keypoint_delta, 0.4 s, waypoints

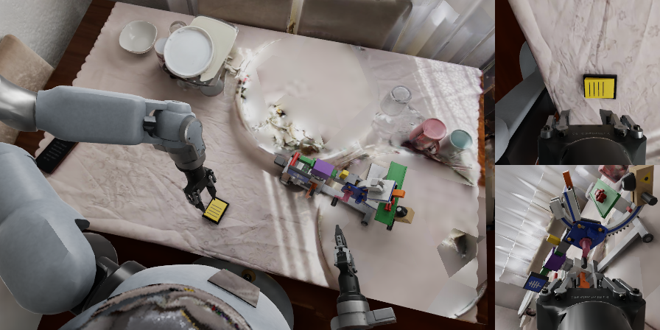R 254 892 136, 0 26 96, 44 87 -24, 27. L -112 893 211, 15 92 -37, 51 25 83, 48. Camera 1011, 0 94 35, 100 0 0

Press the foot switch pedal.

R500500500498496501502503499 L500495501501502502496499495
